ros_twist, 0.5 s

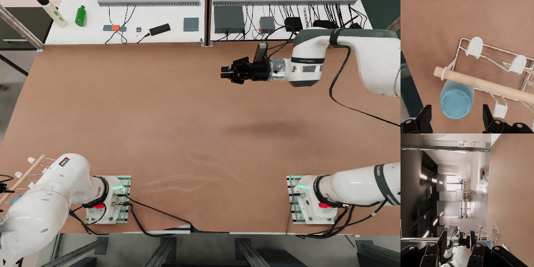R 446 -56 361, 1 100 -6, 0 -6 -100, 36. L -41 842 199, -3 -7 -100, 96 -28 -1, 73. Camera -10 32 937, 32 1 -95, -1 -100 -2

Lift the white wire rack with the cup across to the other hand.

right_twist: {linear: {x: 0.000, y: 0.000, z: 0.000}, angular: {x: 0.00, y: 0.00, z: 0.00}}
right_gripper: {position: 0.037}
left_twist: {linear: {x: 0.083, y: 0.027, z: 0.001}, angular: {x: -0.13, y: -0.03, z: 1.67}}
left_gripper: {position: 0.074}
